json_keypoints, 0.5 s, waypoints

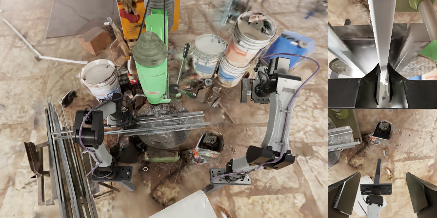R 274 -359 320, 49 -2 -87, -3 -100 0, 87. L 294 222 29, 5 -25 -97, 99 17 1, 12. Camera -182 15 1000, 51 3 -86, 3 -100 -2
{"right": {"points": [214.6, -357.2, 424.7, 275.0, -305.5, 320.1, 272.1, -412.5, 320.3]}, "left": {"points": [288.4, 252.2, 144.8, 309.8, 224.9, 28.8, 278.5, 219.7, 28.6]}}

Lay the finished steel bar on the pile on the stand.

{"right": {"points": [214.4, -357.1, 424.8, 274.9, -305.4, 320.2, 272.1, -412.4, 320.4]}, "left": {"points": [261.9, 250.2, 179.2, 275.0, 223.0, 62.6, 255.2, 220.2, 62.7]}}
